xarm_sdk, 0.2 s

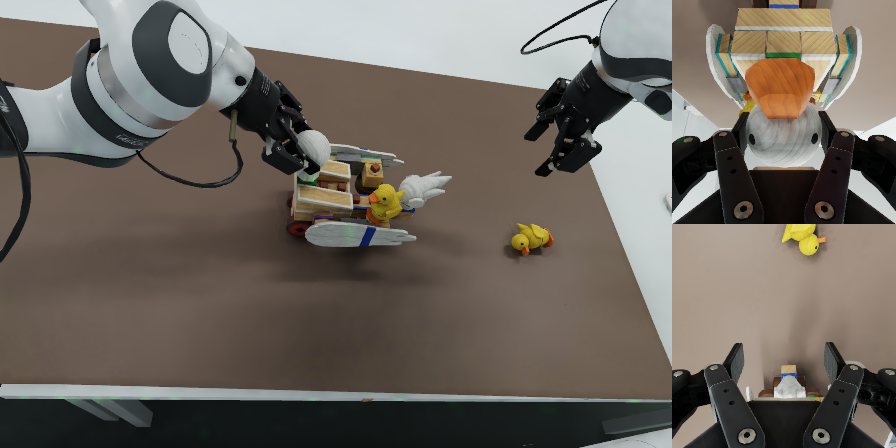R 471 -405 230, 0 10 -99, -100 2 0, 72. L 458 -45 196, 2 -70 -71, 100 4 -1, 63. Camera 8 11 714, 52 -15 -84, -2 -99 16
right.set_servo_cartesian([470.5, -405.1, 230.2, -179.8, 6.0, -91.1])
right.set_gripper_position(697)
left.set_servo_cartesian([458.4, -45.5, 195.9, -179.5, 44.5, 92.4])
left.set_gripper_position(607)

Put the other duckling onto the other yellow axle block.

right.set_servo_cartesian([470.4, -405.1, 230.2, -180.0, 5.9, -91.1])
right.set_gripper_position(700)
left.set_servo_cartesian([456.7, -44.8, 193.7, -180.3, 44.5, 87.9])
left.set_gripper_position(216)
